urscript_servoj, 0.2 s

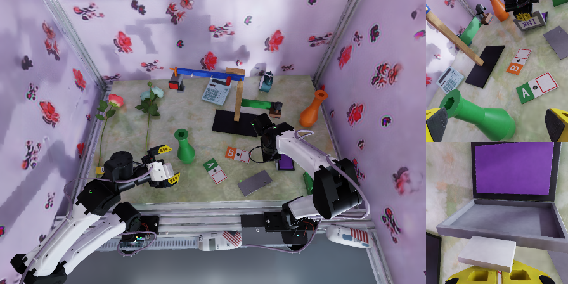R joints 23 79 53 -54 16 111, 258 -249 90, 26 -20 -94, -96 -2 -27, 0. L joints -41 26 35 -31 16 41, 151 121 240, 51 -78 -37, -80 -27 -54, 79. Camera -188 -22 942, 51 1 -86, -2 -100 -2
servoj([0.4039, 1.3767, 0.9255, -0.9368, 0.2871, 1.9457]) # right
rq_move(255) # right
servoj([-0.7224, 0.4542, 0.6166, -0.5468, 0.2706, 0.7243]) # left
rq_move(37) # left

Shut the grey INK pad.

servoj([0.2750, 1.2983, 0.9171, -0.9427, 0.2303, 1.7746]) # right
